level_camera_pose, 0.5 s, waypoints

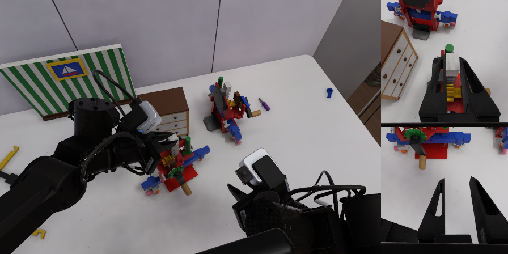R 91 465 158, -41 65 64, 84 0 54, 26. L -41 467 256, 73 50 46, 54 -1 -84, 14. Camera 663, 0 85 52, 100 0 0
R523616289459565564584500554026 L490617314573550546554499416014

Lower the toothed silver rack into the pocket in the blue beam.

R523616290459565564584499554026 L490620314573550546555497417000
